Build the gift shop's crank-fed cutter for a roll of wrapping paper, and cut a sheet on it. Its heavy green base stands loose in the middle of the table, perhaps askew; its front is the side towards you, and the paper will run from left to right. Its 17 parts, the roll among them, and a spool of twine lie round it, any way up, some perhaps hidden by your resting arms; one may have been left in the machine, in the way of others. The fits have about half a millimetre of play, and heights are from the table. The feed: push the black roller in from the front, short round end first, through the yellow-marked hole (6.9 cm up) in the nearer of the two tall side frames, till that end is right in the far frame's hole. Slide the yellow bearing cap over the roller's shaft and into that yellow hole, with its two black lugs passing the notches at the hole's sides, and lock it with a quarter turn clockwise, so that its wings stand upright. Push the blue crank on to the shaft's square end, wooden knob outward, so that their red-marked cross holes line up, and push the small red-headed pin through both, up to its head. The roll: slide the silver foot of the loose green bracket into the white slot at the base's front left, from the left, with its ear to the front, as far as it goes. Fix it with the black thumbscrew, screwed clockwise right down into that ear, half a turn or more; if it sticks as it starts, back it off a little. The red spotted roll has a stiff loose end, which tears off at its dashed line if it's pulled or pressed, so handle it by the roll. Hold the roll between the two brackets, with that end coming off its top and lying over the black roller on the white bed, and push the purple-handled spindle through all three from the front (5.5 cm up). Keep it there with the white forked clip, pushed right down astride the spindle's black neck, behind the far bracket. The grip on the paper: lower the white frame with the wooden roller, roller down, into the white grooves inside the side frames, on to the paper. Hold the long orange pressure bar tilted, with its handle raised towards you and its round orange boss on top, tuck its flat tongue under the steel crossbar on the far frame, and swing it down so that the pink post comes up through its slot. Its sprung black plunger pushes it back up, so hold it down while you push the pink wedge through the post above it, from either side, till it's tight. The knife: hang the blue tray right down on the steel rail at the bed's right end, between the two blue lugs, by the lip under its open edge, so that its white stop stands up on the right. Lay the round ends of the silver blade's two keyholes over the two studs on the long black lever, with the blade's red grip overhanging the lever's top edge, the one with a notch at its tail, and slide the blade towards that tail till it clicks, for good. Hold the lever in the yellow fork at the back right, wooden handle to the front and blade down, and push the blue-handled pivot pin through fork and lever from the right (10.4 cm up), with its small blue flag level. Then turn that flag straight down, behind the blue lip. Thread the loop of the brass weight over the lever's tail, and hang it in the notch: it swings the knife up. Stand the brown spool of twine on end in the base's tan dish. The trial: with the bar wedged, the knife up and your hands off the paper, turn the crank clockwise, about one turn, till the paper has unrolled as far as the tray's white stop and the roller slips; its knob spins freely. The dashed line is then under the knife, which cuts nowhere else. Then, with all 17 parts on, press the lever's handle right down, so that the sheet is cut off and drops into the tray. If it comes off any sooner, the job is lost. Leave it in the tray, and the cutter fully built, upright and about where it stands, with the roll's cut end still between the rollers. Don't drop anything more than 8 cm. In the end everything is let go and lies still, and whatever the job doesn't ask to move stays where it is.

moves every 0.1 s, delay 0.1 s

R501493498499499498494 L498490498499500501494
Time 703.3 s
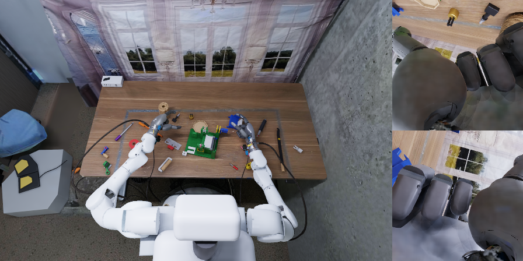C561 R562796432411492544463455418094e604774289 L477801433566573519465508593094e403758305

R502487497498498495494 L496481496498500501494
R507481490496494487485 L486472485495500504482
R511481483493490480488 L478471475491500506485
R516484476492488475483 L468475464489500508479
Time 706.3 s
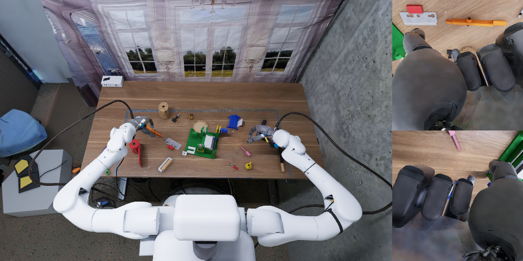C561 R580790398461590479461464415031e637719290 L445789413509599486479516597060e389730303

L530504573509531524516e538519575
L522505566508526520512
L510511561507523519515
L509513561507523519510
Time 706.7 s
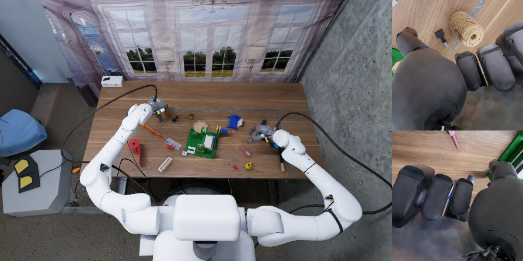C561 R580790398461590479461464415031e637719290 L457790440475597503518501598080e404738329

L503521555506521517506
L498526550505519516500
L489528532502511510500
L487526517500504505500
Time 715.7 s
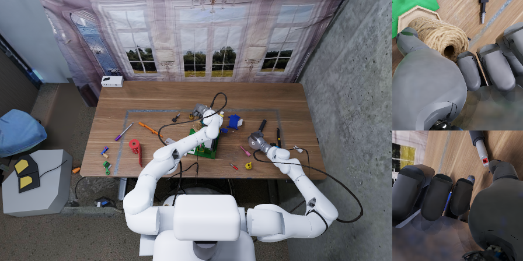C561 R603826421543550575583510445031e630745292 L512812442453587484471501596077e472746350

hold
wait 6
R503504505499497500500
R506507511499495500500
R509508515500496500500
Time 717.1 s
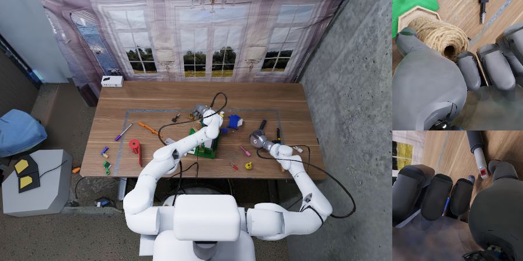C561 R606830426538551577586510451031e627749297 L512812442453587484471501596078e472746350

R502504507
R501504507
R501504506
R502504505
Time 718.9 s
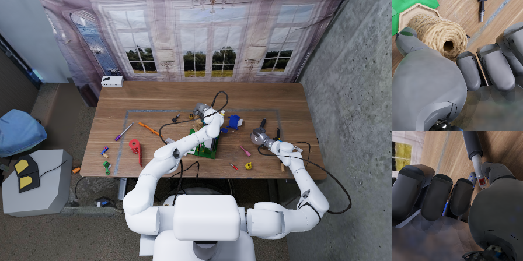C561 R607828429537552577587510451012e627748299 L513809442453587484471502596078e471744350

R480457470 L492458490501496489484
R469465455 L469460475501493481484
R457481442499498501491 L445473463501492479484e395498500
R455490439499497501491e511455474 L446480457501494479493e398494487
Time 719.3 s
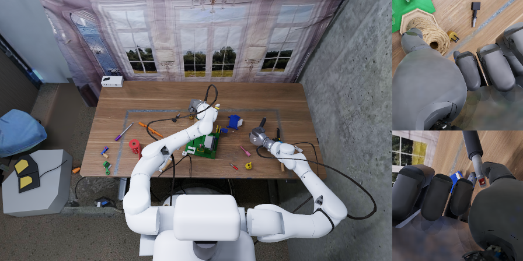C561 R599811418538550578586511450012e634734290 L506795437470593481464507593061e455743352

R453497438499496502491e504474470 L442485454501495481489
R451499436500497503491 L442491454501495481493
R445498432501496505491 L443495455501494482490
R441499429501496506491e494526440 L441495456501494482493e432503431
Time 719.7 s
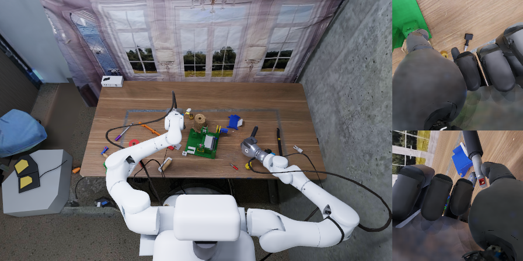C561 R582808400534550580588514454012e636726280 L481791420497598479459518589046e419744339

R445503434500497506491e491527445 L439495457501493482489e439498420
R450502446501498506491 L436493460501492483493
R447502450501496507491 L438494462502493484500
R445506448500495507491 L437495464502493484500e476500404
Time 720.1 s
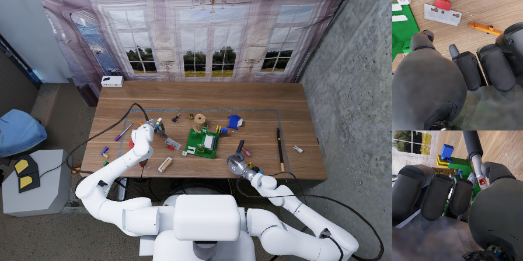C561 R560808377526549583589522459012e633734262 L460791405522595478457529585032e397745311

R466505468500497504491e492512483 L449495472502494489500e486500425
R464506469500497505491e490516484 L451495474502494490500e492502433
R455506466502497506491 L454496478501494491500
R439509459502495509491 L471499488500496496500
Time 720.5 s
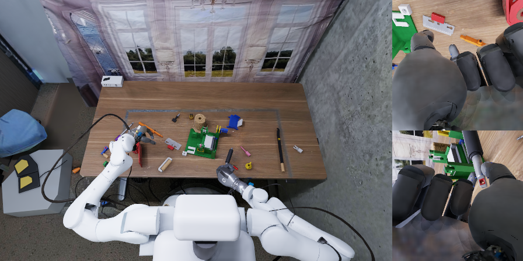C561 R541810361518549586589529465012e628741254 L443790394539590481457536583032e392746287

R436511461502495509491 L489499497
R433512472503494510491
R431514479503493511491
R443514506503494511491
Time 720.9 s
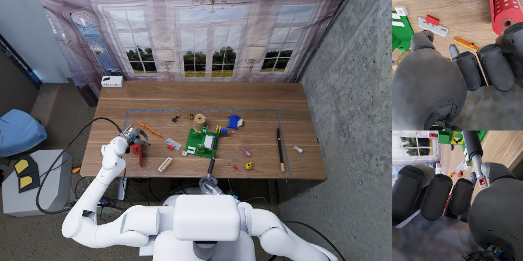C561 R516815349504546589587541474012e619754250 L440790394540590482456536582032e392747281

R454513527503494510491
R478506539503497505491
R494502536
R500499521
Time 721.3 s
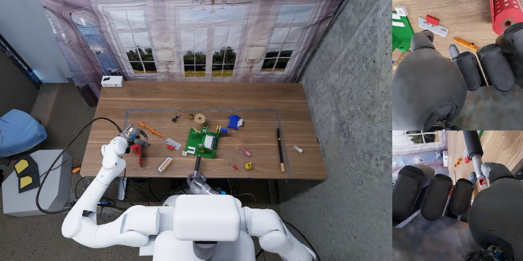C561 R505818358496544590585549480012e609766254 L440790394540590482456536582032e392747281

R501499509
Re503500505
hold
hold
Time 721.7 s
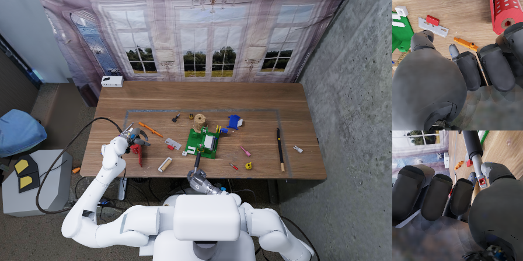C561 R505818361496544590585549480011e609768257 L440790394540590482456536582032e392747281

hold
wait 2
R501500502499501500491
R502500503498501501491
R502499504
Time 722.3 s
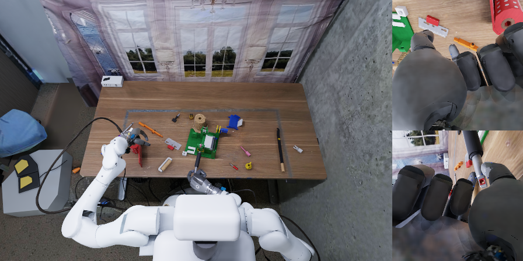C561 R505818362496545589584549479011e609768257 L440790394540590482456536582032e392747281

R502497506
R501498504
R500499502
hold
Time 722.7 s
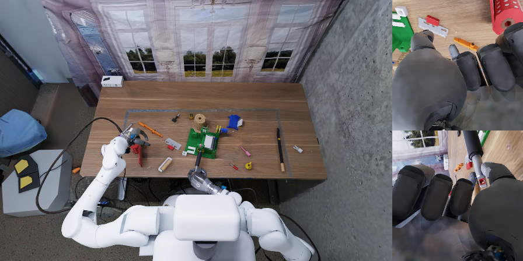C561 R506818363496545589584550478011e610768258 L440790394540590482456536582032e392747281

hold
R499499501
hold
R500499502
R500499503
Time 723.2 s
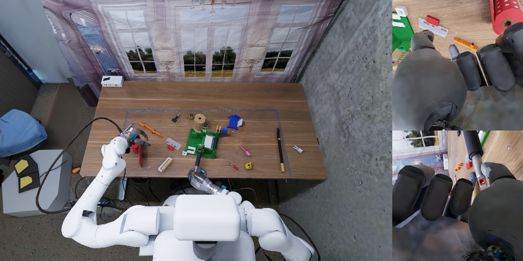C561 R506818363496545589584549478011e610768258 L440790394540590482456536582032e392747281

R500499503
R501499503
R501500503
R501500503
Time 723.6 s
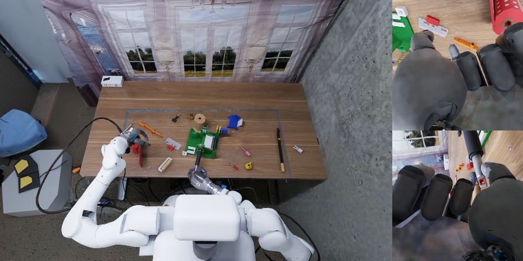C561 R506818364496545589584550479011e610768259 L440790394540590482456536582032e392747281

R501500505
R501500507
R501500508
R502500508
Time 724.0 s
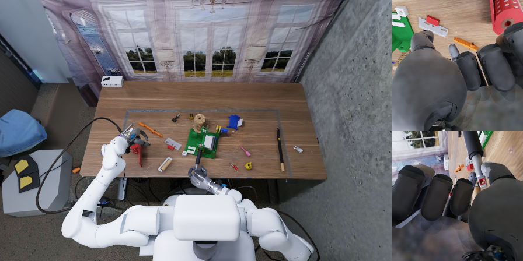C561 R506818366496545589584550478011e609768260 L440790394540590482456536582032e392747281

R502499508
R502499507
R501499507
R501500507
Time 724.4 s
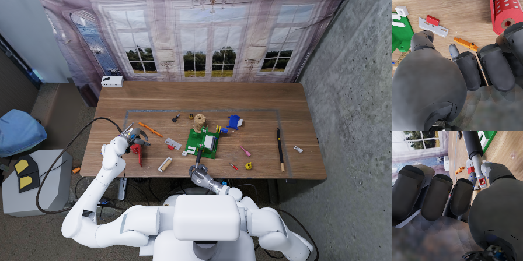C561 R507818368496545589584550479011e609769261 L440790394540590482456536582032e392747281

R501500507
R502500507
R502500508
R502499507
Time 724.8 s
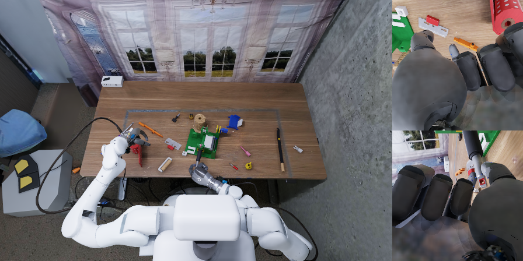C561 R508818371496545589584550478011e609770263 L440790394540590482456536582032e392747281

R501499507
R501499508
R501500507
R502499507
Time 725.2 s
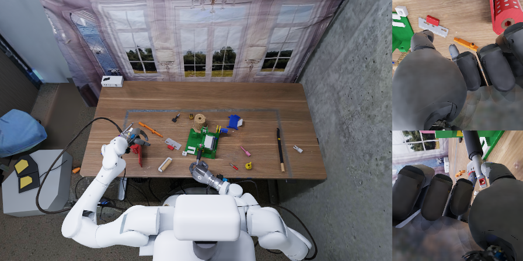C561 R508818373496545589584550478011e609770264 L440790394540590482456536582032e392747281

R502500507
R502500507
R501500508
R501499508
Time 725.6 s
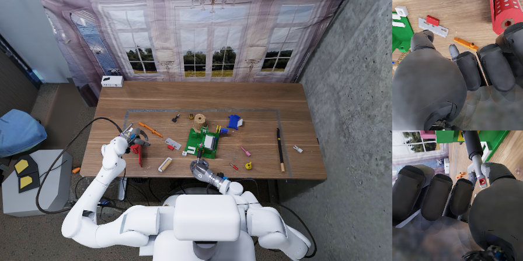C561 R509818376496545589584550479011e609771266 L440790394540590482456536582032e392747281

R501499507
R502499507
R502500508
R502500507
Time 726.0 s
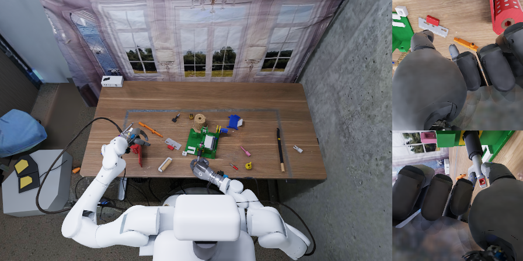C561 R509818378496545589584550479011e608771267 L440790394540590482456536582032e392747281

R501499507
R501499507
R501499507
R502500508
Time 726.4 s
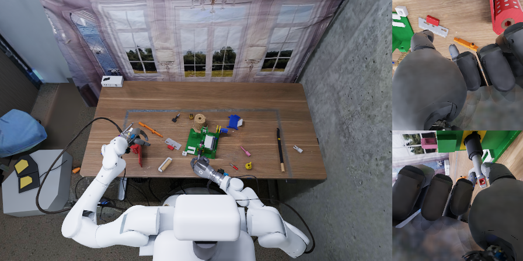C561 R510818381496545589584550479011e608772269 L440790394540590482456536582032e392747281

R502500508
R502499507
R501499507
R501500508
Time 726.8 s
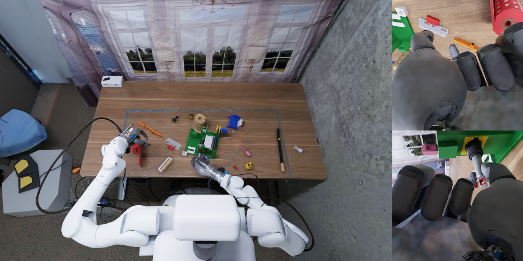C561 R510818383496545589584550479011e608772271 L440790394540590482456536582032e392747281

R501500507
R501499507
R501499507
R502499507
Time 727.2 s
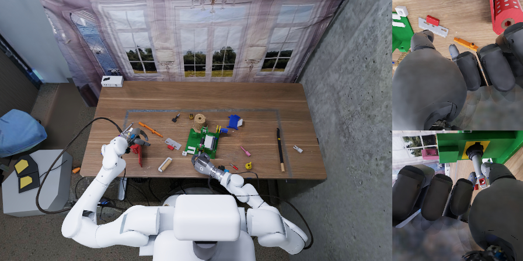C561 R511818386496545589584550479011e608772272 L440790394540590482456536582032e392747281

R502499507
R502500508
R501500507
R501499506
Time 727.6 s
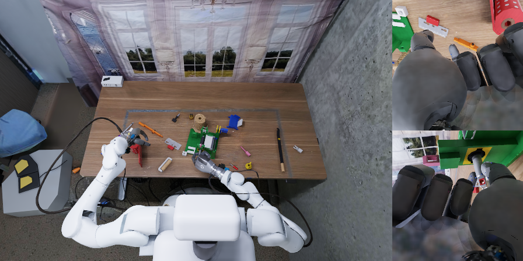C561 R511818388496545589584550479011e607773274 L440790394540590482456536582032e392747281

R501499505
R501499507
R502500508
R502499508
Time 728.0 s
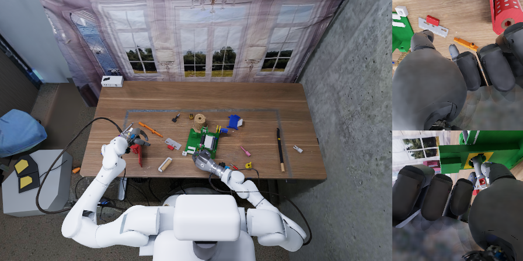C561 R512818391496545589584550479011e607773276 L440790394540590482456536582032e392747281

R501499507
R501499506
R500500504
hold
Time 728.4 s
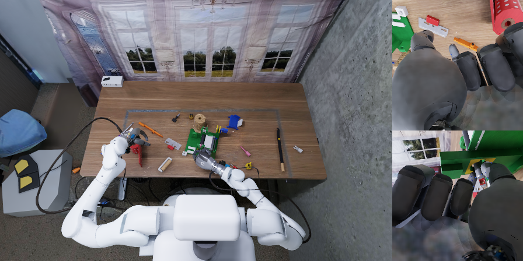C561 R512818392496545589584550479011e607773277 L440790394540590482456536582032e392747281

R500500500
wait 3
R500500501500500500514
R500500501500500500514
R500500500500500500510
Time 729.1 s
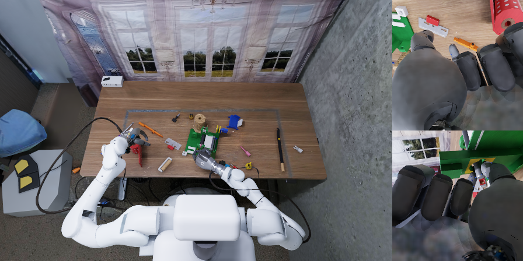C561 R512818392496545589584550479015e607773277 L440790394540590482456536582032e392747281

hold
hold
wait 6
R500497494
R501493487
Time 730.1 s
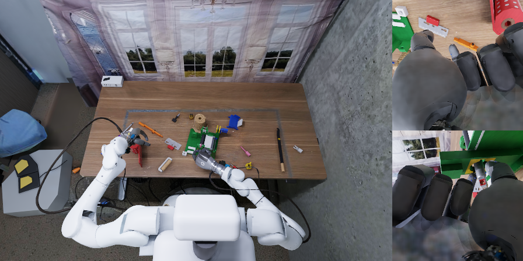C561 R512818392496545589584550479020e607773275 L440790394540590482456536582032e392747281

R503487473499501501500
R505483463498502502500
R519481460492510509511
R534482463486518516511
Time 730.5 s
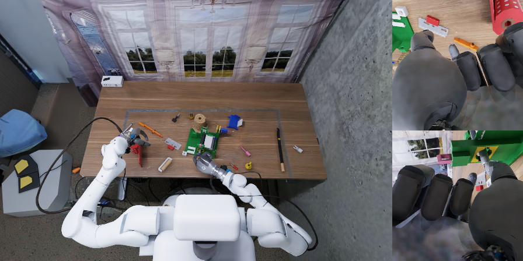C561 R514812383498547588581552474023e611769268 L440790394540590482456536582032e392747281

R545487471483522518513
R548491476482522518508
R551493483483522518510e508472461
R552493486483522518507e505473465
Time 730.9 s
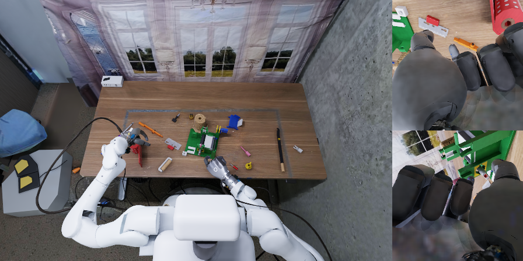C561 R531805373507566575554561441038e614760250 L440790394540590482456536582032e392747281

R552496489483522518509
R553496492484522518507
R554498495484522518509
R554499496484522518507
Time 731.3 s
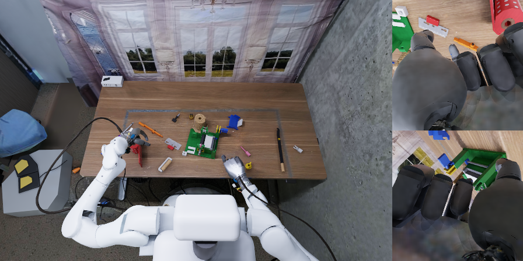C561 R552804370507583555515553417049e613752238 L440790394540590482456536582032e392747281

R553500498484523518509
R552501500484523518507
R550504503484522518507
R549507505485522517505
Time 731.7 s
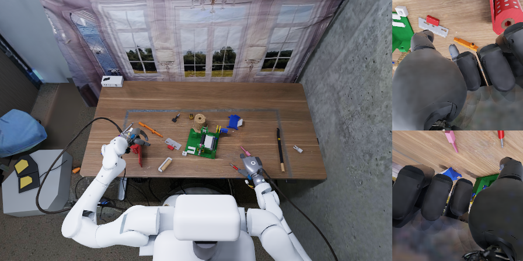C561 R572805368496595532475530408059e609751231 L440790394540590482456536582032e392747281

R543512508486522516500
R537517509487521516500
R521520509492513511500
R510522509497506505500
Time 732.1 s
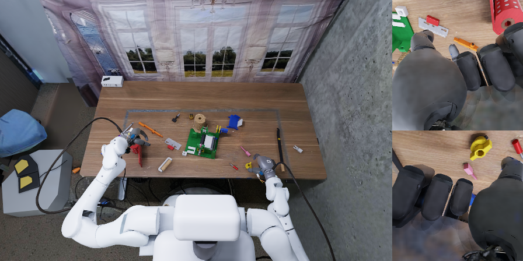C561 R587812369481597516446503416062e605757234 L440790394540590482456536582032e392747281

R501515505499502502500
R499506502
R498500501
hold
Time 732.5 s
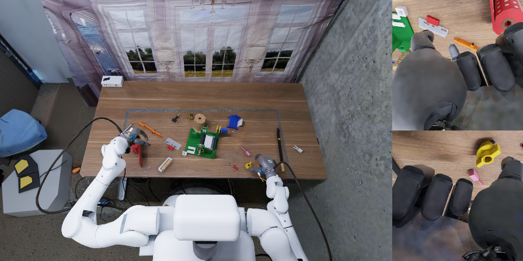C561 R589816371479597515443500418062e604760236 L440790394540590482456536582032e392747281

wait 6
R498507501
R496514502501499500500
R495518502
R495517502
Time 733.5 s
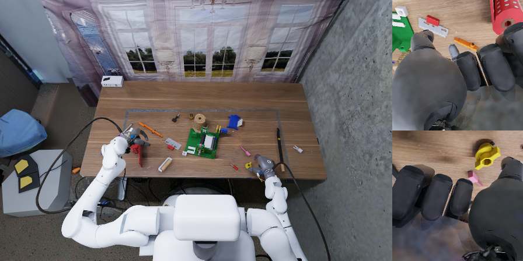C561 R588820372479597516443501418062e604761237 L440790394540590482456536582032e392747281

R496514502
R496511501
R497509501
R498506501
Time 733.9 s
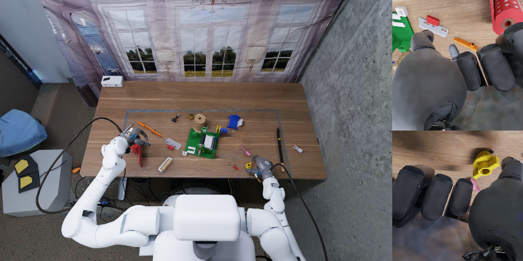C561 R587825372479597516443501418062e603762238 L440790394540590482456536582032e392747281

R498505501
R498506501
R497508501
R497508501
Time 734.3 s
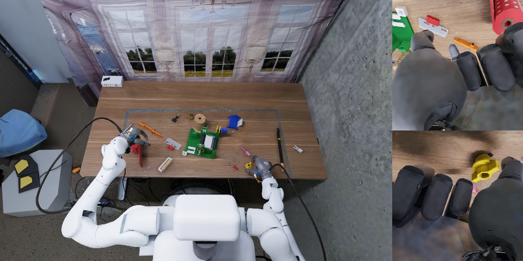C561 R587827373479597516443501418062e603763239 L440790394540590482456536582032e392747281

R498504500500499501460
R499501500500499501460
R501500500500499500460
R501500500500500500460
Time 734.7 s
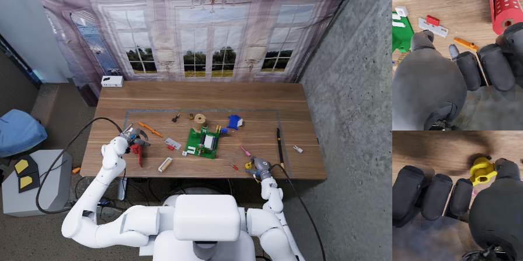C561 R586828373478596516444501417045e602763239 L440790394540590482456536582032e392747281

R500500500500500500460
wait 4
R500493500
R500486500
R494470499502496495490
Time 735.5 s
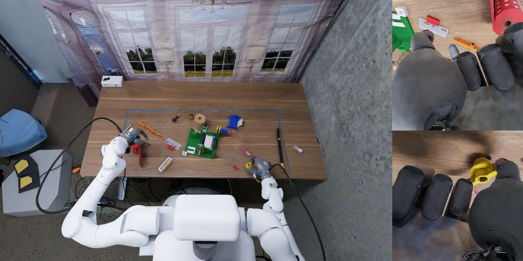C561 R586827373478596516444501417045e603763239 L440790394540590482456536582032e392747281

R489460497504491490490
R475464495507484483490
R467477492509480478490
R456488488509477477490
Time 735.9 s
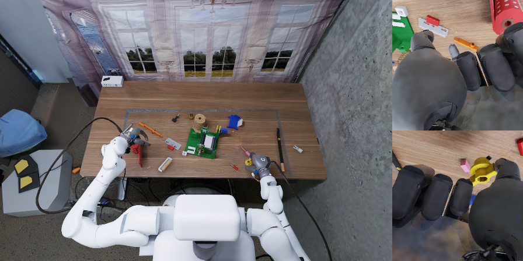C561 R581813373494598521458517411045e607758238 L440790394540590482456536582032e392747281

R453494487508477477490
R451498488508477477490
R450500489508478477490
R449502490508478477490
